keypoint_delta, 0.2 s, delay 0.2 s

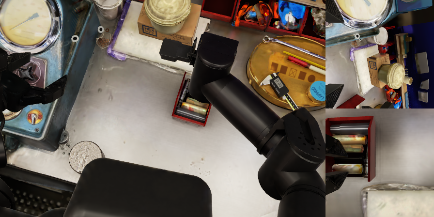R 115 1097 404, -1 100 -1, 30 1 95, 28. L -263 886 383, 46 58 67, 84 -4 -54, 103. Camera 1156, 0 95 30, 100 0 0

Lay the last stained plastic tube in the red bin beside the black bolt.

R504435428505501506492499500
